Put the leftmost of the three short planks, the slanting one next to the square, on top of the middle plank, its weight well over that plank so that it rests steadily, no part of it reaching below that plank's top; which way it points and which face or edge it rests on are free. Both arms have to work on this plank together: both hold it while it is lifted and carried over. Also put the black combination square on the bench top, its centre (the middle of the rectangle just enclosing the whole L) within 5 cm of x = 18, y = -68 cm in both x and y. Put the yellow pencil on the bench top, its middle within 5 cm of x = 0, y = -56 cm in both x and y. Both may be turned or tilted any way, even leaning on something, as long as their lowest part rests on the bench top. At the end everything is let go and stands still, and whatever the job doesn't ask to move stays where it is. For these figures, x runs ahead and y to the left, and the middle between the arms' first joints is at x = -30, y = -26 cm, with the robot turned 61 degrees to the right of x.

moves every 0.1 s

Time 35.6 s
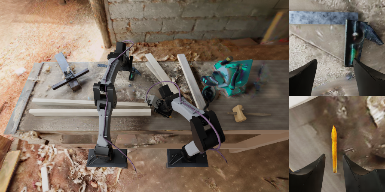C563 R525736339474596513538498593030 L459723417508586550599497490062

R501506500498500498500 L458478484500495502500
R501506500 L459477483501495502500
R501505500 L458477481500495502500
R501505500499500498500 L458477481500495502500
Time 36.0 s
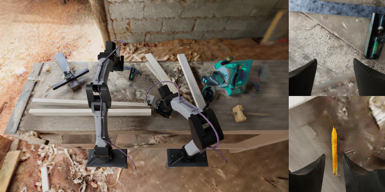C563 R525738339475596511538500593030 L445719415504587550600497497062

R501504500 L458478481500495502500
R501503500 L458480481500495502500
R502503499 L459480480499495502500
R502503499 L462481481499495502500
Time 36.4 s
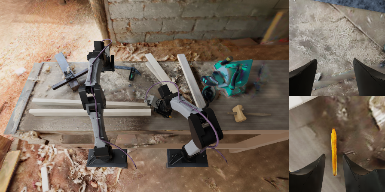C563 R525738339475596510538500593030 L431716411501588548600497504062

R502503499 L467480483500496502500
R502503499 L473478487501497502500
R502503499 L478476489502498503500
R502503499 L482475493504498503500
